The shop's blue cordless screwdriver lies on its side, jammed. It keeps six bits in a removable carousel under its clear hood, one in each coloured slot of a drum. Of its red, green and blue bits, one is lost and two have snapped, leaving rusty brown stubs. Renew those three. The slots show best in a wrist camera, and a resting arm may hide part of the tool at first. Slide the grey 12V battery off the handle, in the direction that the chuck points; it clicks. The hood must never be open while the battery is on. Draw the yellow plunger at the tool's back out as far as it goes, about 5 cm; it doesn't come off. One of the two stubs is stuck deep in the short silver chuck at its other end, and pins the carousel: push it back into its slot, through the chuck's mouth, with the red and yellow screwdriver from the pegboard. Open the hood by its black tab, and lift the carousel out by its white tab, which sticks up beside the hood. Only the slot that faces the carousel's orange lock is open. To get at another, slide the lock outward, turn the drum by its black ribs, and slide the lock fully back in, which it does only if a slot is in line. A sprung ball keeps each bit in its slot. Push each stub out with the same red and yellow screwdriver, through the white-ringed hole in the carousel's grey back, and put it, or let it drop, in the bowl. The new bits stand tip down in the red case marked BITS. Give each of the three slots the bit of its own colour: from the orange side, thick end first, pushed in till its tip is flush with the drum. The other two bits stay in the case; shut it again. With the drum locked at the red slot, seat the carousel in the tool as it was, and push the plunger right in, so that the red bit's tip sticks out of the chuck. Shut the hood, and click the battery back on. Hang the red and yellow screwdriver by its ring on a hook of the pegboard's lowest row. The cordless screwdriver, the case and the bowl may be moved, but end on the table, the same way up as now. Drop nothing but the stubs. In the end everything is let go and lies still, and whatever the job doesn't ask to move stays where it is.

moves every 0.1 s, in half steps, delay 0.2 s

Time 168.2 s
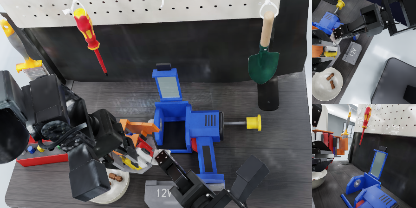C557 R474673324440518578527596499007e557615231 L460659318527596500413524456022e368597281

L520496520490466499500
L518496520490466499500
L520496522490468499500
L518496524490468499500
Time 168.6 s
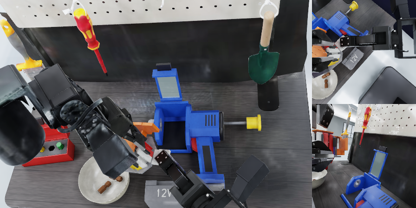C557 R474673324440518578527596499007e557615231 L464658322527596500428520434022e374600281

L518496524490468499500
L517496524490468501500
L517496524490466501500
L515496525492470499500
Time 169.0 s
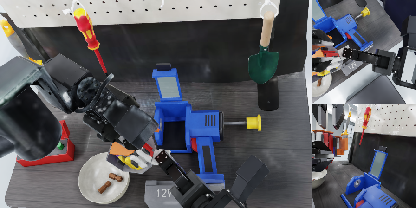C557 R474673324440518578527596499007e557615231 L467657328527596499446514417022e381602283

L512494523494476499500
L510496517494480501500
L507498509496488500500
L505498510496490498500
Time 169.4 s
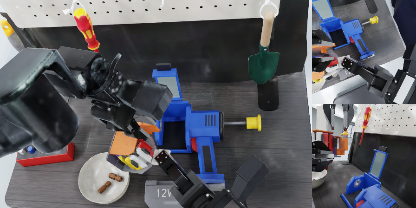C557 R474673324440518578527596499007e557615231 L469657332527596500463510408022e387603284

L505498512496486498500
L507496513496484500500
L507498513496486500500
L505496514498490500500
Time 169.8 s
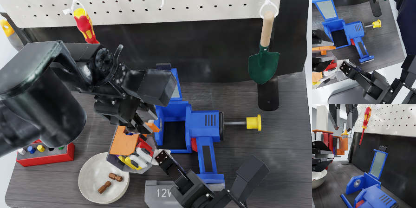C557 R474673324440518578527596499007e557615231 L470656334527596499472507404022e390603284

L503498506
hold
hold
hold
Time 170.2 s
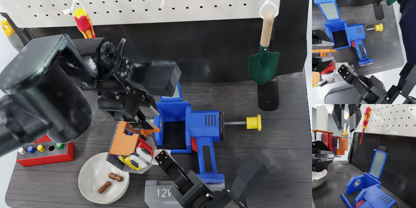C557 R474673324440518578527596499007e557615231 L470656336527596500476506403022e393602284

L504514502
L510530501
L510540499
L510540497
L503526486
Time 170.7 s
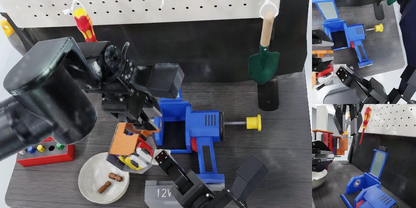C557 R474673324440518578527596499007e557615231 L472660337527596500476507403022e394604284

L498512476
L493506475
L491506473
L494506482e486498501
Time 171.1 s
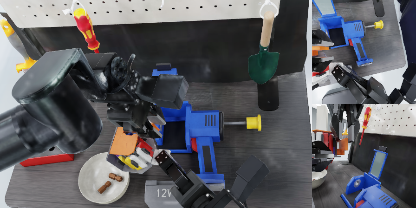C557 R474673324440518578527596499007e557615231 L472663333527596500476507403022e394605282

L497504492e492494505
L490474501
L484448504
L463448510498496498500
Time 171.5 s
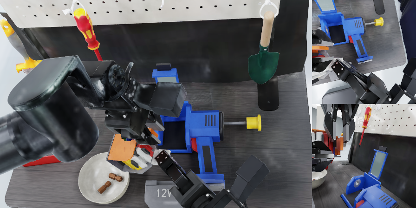C557 R473673324440518578527596499007e557615231 L471662331527596500477506403022e390605283

L443460514500494498500
L437472512500492500500
L439488510498492498500
L433504513498492498500
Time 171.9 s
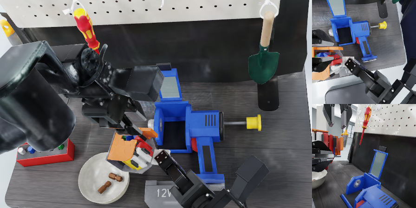C557 R473673324440518578527596499007e557615231 L461654333527596500480506402022e383602283

L429512511498492498500
L435520509498492498500
L435528511498492500500
L435534509498492500500
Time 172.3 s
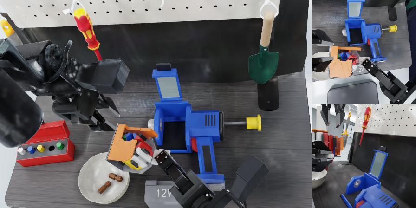C557 R473673324440518578527596499007e557615231 L448655336529596501486505401022e373602280

L433534509498490498500
L433534509498490498500
L433534509498492500500
L435534509496492500500
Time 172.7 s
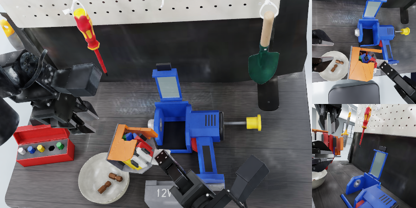C557 R473673324440518578527596499007e557615231 L435661338529596502492504400022e365603275

L433534511496490498500
L433532511498490498500
L431532509498490500500
L433534509498492500500
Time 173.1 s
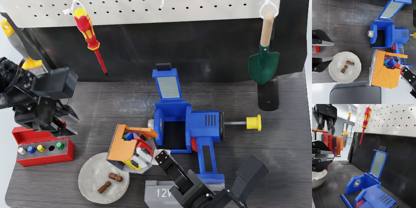C557 R473673324440518578527596499007e557615231 L422667340530595502498503400022e360604271

L433534511498492498500
L433532509498490498500
L431532509498490500500
L433532509498490500500
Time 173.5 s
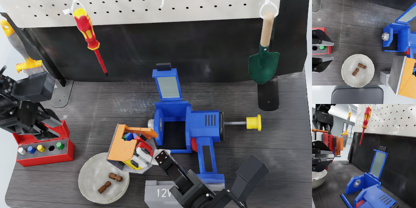C557 R473673324440518578527596499007e557615231 L409674343531595503503502400022e355604267

L433534509498490500500
L435536509498492500500
L439532508498492498500
L458520504
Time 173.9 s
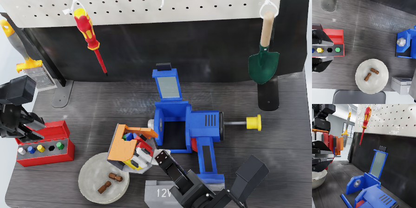C557 R473673324440518578527596499007e557615231 L396680345531595504509501400022e353604265

L468522499
L476526498
L476526496
L481520496
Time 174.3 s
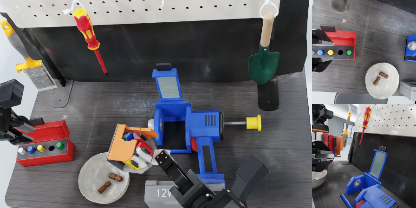C557 R473673324440518578527596499007e557615231 L388685346531595505511501401022e352604265

L485518495
L490516497
L492514497498498500500
L492514497
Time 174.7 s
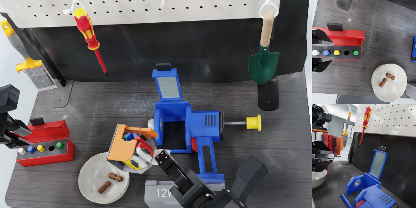C557 R473673324440518578527596499007e557615231 L385688346531595505512501401022e353604265

L490512497
L492512497
L496508498
L500504498
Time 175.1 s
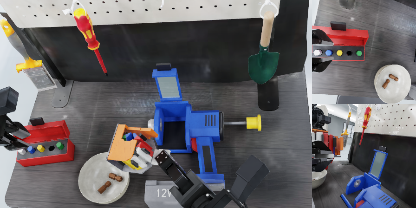C557 R473673324440518578527596499007e557615231 L383690346531595504513501401022e353604265

hold
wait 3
L500516496500506500500
L499532494500510500500
L498536496
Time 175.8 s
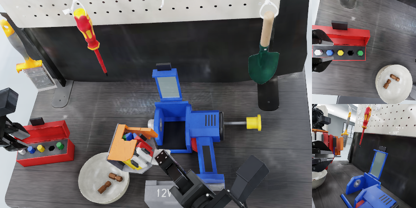C557 R473673324440518578527596499007e557615231 L383691345531595504510500401022e354605265

L498530500
L498528502
L498528502
L498516500
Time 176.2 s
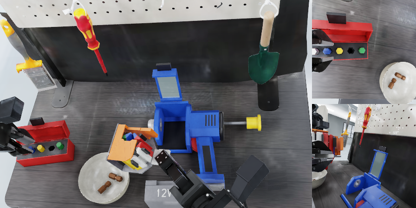C557 R473673324440518578527596499007e557615231 L383698345531595503508500400022e357607267

L498504500
L498500502500500500494
L498500502500500500494
L500500502500500500489
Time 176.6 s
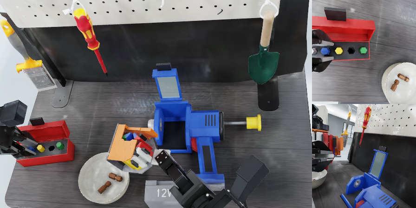C557 R473673324440518578527596499007e557615231 L383700345531595503508500400020e359607268

L500500500500500500490
L500500500500500500492
L500500500500500500493
L500500500500500500495
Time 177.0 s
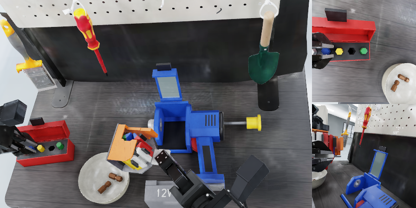C557 R473673324440518578527596499007e557615231 L383700345531595503508500400013e360607268

L500500500500500500495
L500500500500500500504
hold
L500450500
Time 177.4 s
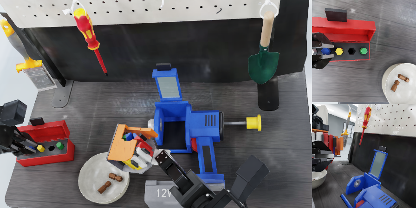C557 R473673324440518578527596499007e557615231 L383700345531595503508500400013e358607267

L500402500
L506410495507516507500
L517442484509530513500
L522478474508534515500
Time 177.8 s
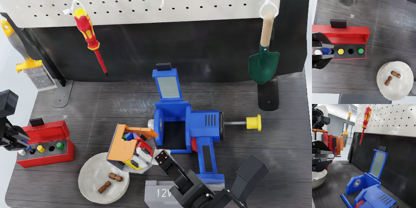C557 R473673324440518578527596499007e557615231 L383686345529596503504502400013e352604265

L516496478508534515500
L518504478506534516500
L518504480508534517500
L520504478508534515500
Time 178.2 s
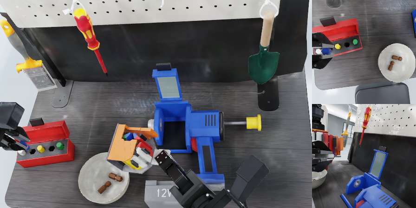C557 R473673324440518578527596499007e557615231 L387684340519598502479506402013e348601263

L518504478506534516500
L516504480508532517500
L518504480508532515500
L520506478508534515500
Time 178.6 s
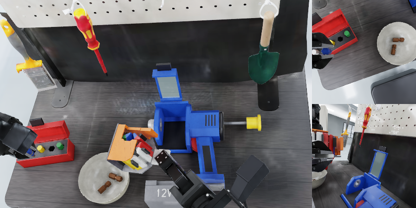C557 R473673324440518578527596499007e557615231 L391685336507600504455507411013e348600263

L518506480508534515500
L520506478506534516500
L516506478508534515500e504508496
L520516480508534515500e508512495
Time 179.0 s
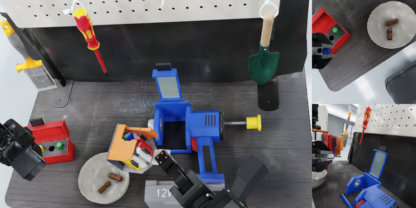C557 R473673324440518578527596499007e557615231 L395687331497600509434505425013e348600263

L522530476506532516500
L516552482503520510500
L509566491500508504500
L499560494500504502500
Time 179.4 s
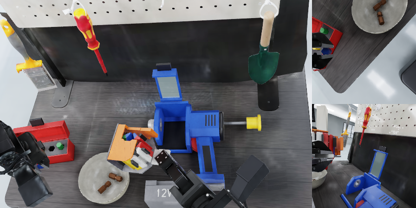C557 R473673324440518578527596499007e557615231 L399693328490598516419501441013e350603263

L501544494
L500532496498500500500
L507526487489500495500
L510522481483500490500
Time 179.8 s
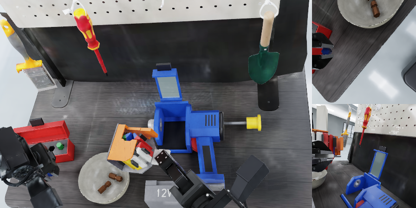C557 R473673324440518578527596499007e557615231 L399702328490598516418501442013e354606264

L509522485483500488500
L505522487487500491500
L503518492489500493500
L501514494491500495500
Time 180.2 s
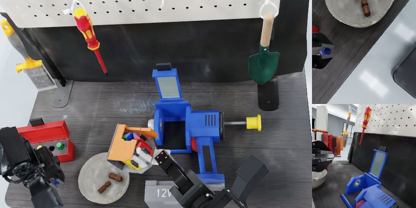C557 R473673324440518578527596499007e557615231 L401707324498600504418501443013e357607266

L502514496491498495500
L501516494491498495500
L499516494491500495500
L500516496491500495500
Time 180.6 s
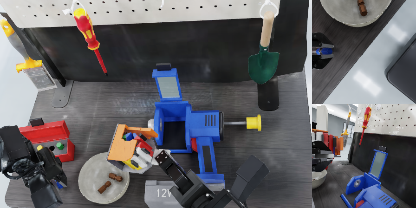C557 R473673324440518578527596499007e557615231 L402709323502600498418501442013e359608267

L500512496
L498506496
L498504496
L498504496
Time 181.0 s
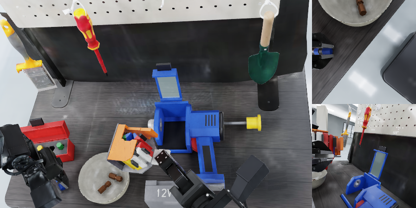C557 R473673324440518578527596499007e557615231 L402711323505600494418501442013e362608269

L498504496
L498504496
L498504496
L498504496
L498504496
L498504496
L498504496
L498504496
L498504496
L498504496500500500514
L498504496500500500512
L498504498500500502508
hold
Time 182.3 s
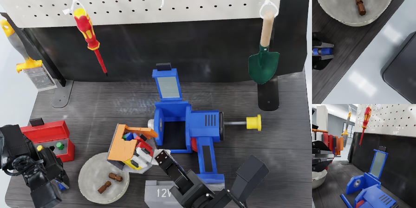C557 R473673324440518578527596499007e557615231 L402711323505600494418501442023e362608269

hold
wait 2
L495494507
L491490513
L485494528500502500500
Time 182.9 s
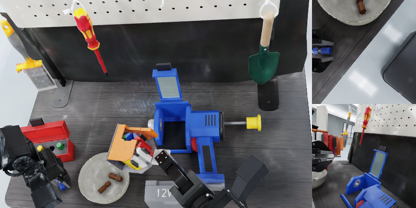C557 R473673324440518578527596499007e557615231 L402711323504600494418500443024e362608269

L479502536
L487504527
L495504511
L502506502
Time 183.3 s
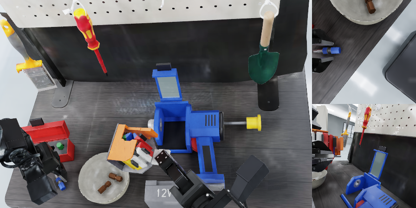C557 R473673324440518578527596499007e557615231 L398711328504600494418500443024e365607272

L502508502
L500504502500502498476
L500500502500500498476
L498500500500500500488
